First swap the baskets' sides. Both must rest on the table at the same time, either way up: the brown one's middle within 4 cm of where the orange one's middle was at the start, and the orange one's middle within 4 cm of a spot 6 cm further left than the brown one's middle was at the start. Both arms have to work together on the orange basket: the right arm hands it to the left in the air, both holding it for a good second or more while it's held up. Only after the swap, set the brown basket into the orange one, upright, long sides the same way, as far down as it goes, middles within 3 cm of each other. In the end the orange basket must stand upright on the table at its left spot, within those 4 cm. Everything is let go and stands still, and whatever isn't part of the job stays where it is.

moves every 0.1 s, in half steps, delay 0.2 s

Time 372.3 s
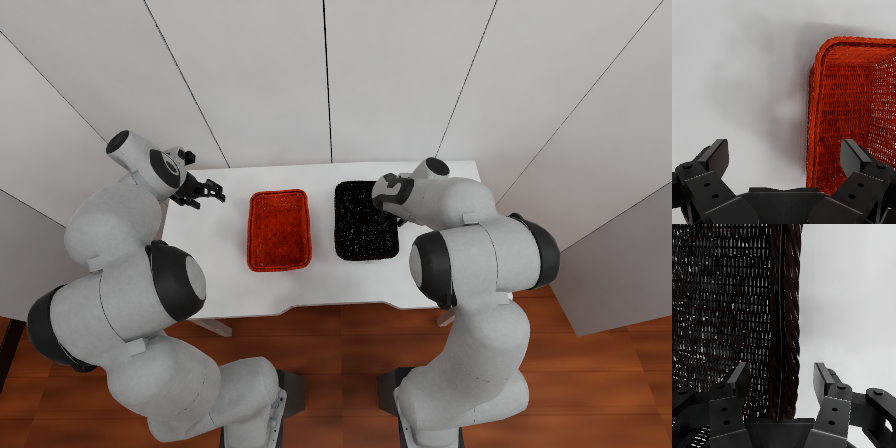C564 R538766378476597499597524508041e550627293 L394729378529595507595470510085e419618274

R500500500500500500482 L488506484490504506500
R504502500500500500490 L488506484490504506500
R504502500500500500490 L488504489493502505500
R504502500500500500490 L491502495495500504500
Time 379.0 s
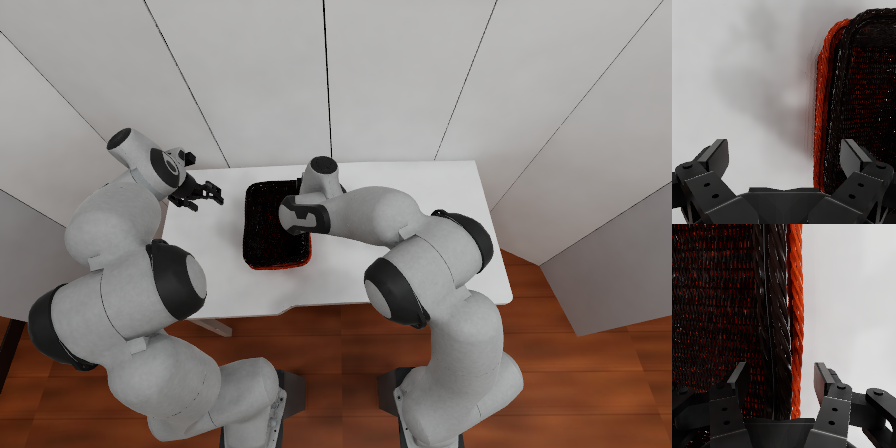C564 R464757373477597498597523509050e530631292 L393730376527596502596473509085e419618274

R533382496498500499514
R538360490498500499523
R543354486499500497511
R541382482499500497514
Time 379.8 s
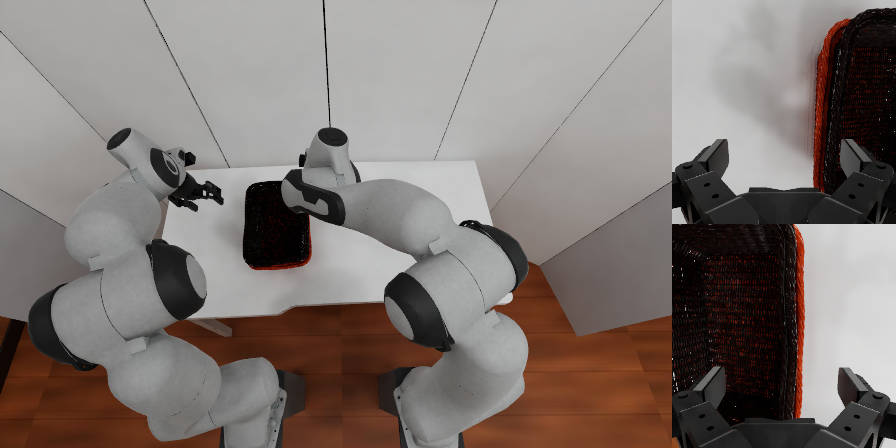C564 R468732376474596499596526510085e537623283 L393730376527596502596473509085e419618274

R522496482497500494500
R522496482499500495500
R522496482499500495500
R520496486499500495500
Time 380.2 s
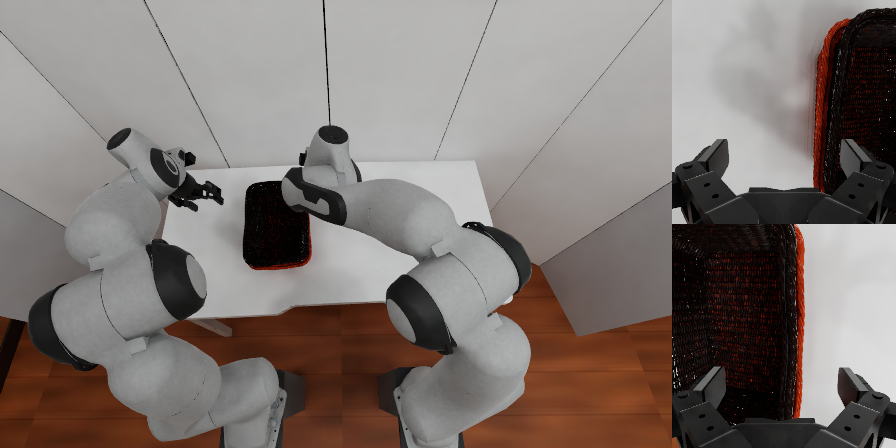C564 R469731375474596498596526510085e537622282 L393730376527596502596473509085e419618274

R519494488
R514492492
R507492495
R502496497
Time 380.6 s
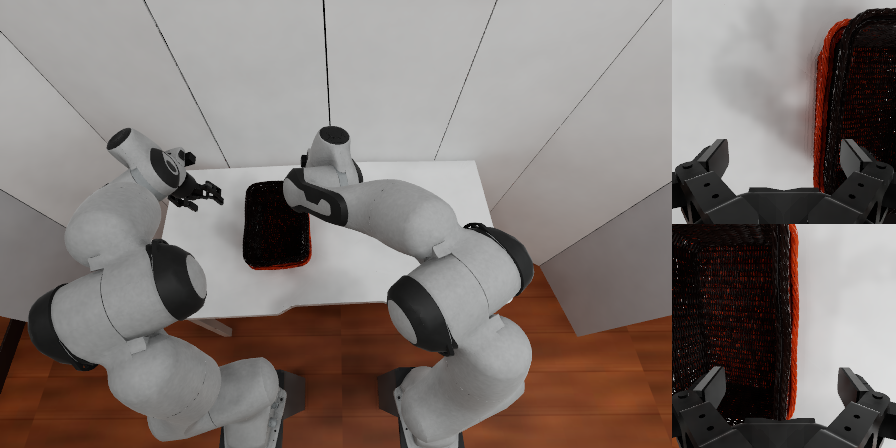C564 R471731374475597497596525510085e538621281 L393730376527596502596473509085e419618274

hold
hold
R496504502
R496502502
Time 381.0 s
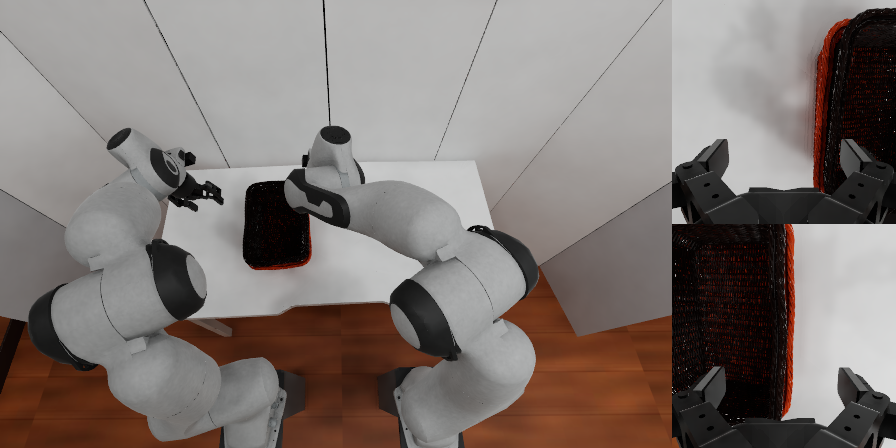C564 R472730373476597498596524510085e538621280 L393730376527596502596473509085e419618274

R496502502
R496502502
R496502502
R498502503
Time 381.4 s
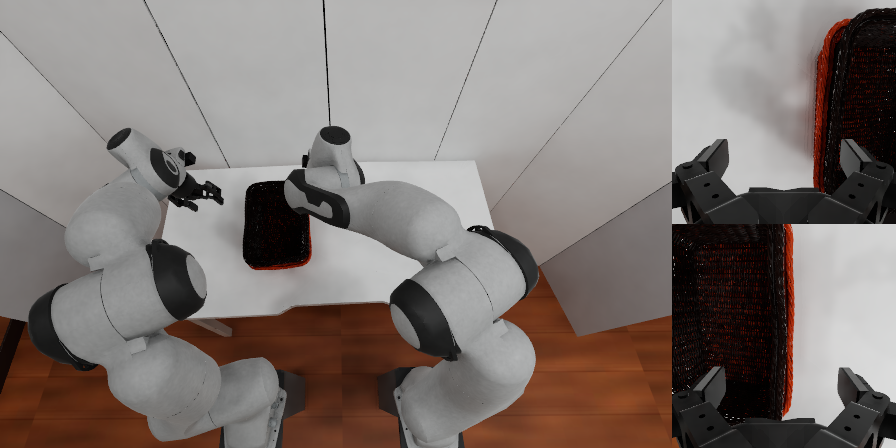C564 R472730373476597498597524509085e538621280 L393730376527596502596473509085e419618274

R498502503
R500502504
R498502503
R498502503
R498502503
R498502503
R498502503
R498502503
R498502503
R498502503
R498502503
R498502503
R498502503
R498502503
R498500503
R498500503
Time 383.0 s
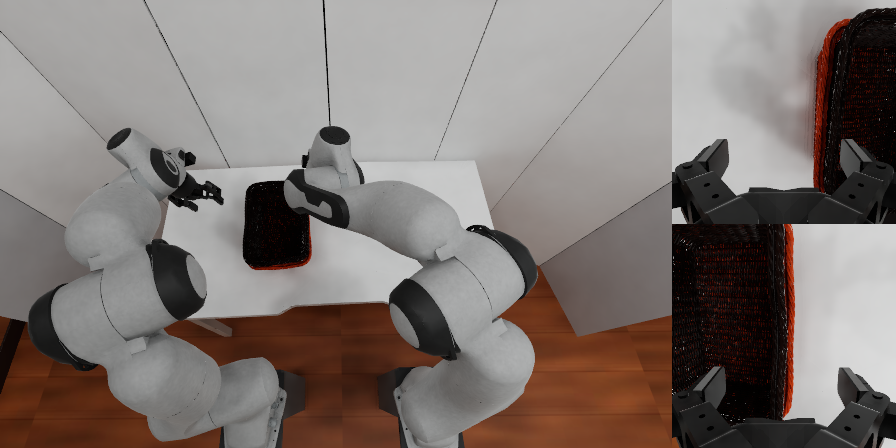C564 R471730373476597497597524509085e538621280 L393730376527596502596473509085e419618274

done
